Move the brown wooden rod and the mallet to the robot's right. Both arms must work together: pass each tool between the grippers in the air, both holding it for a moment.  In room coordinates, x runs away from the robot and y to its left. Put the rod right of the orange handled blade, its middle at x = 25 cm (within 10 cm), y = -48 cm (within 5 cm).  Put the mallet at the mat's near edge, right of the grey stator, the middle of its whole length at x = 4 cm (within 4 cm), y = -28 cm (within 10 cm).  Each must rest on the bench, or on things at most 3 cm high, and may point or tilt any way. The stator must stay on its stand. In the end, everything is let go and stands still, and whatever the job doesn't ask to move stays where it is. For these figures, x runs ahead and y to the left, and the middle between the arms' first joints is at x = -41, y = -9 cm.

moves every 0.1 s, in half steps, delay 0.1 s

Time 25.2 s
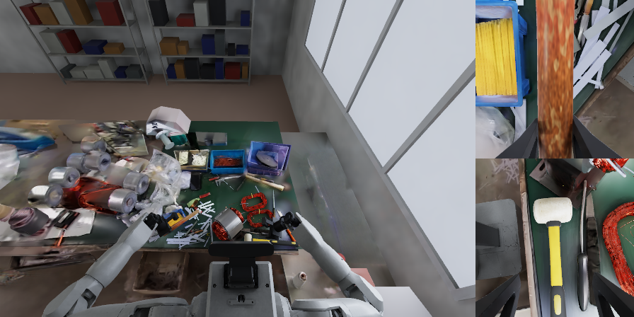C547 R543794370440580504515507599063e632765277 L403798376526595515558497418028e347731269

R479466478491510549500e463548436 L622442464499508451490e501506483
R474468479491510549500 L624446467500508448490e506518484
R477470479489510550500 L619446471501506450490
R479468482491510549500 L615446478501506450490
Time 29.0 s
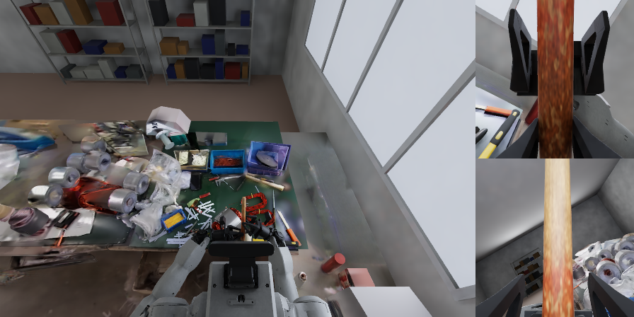C547 R505744368417452528500550586041e558799248 L508763357599488506499450414028e398788264

R500502500500500500460
R500502500500500500475
R500502500500500500475
R502502499500500500475
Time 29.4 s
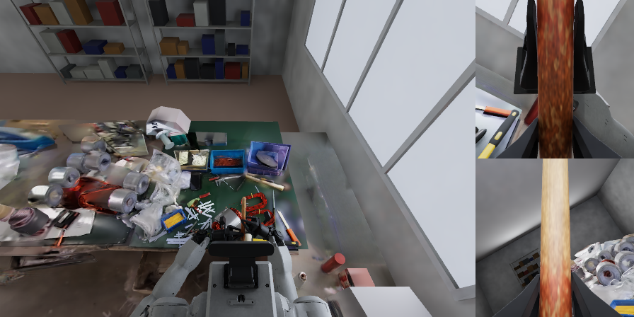C547 R505744368417452529501550586026e557799248 L509762357599488505498450413028e398788264

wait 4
L500500500500500500529
L500500500500500500529
L500500500500500500525
L500500500500500500506
hold
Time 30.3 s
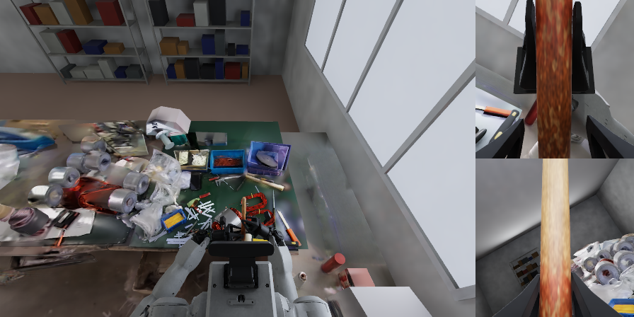C547 R505744368417452529501550587026e557799248 L509762357599488505498450413055e397788264

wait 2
R519512493 L480502499
R541524486 L460504497
R573548506 L436508496
R591566527 L425516491
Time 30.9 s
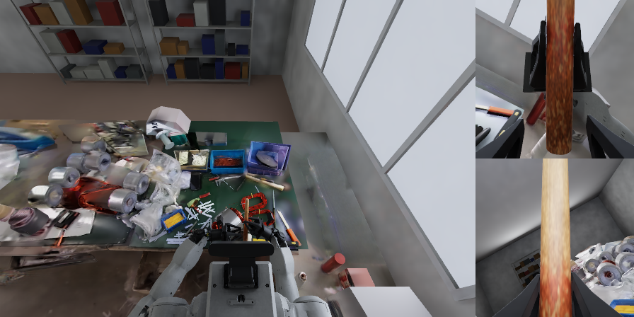C547 R513747366418450527499549587026e562799248 L502762358599487506499451413055e393786262

R595576555494504483490 L422516491
R593566566493506471490 L422514491
R590560570493508459490 L436514493
R590560573490510454490 L451512494
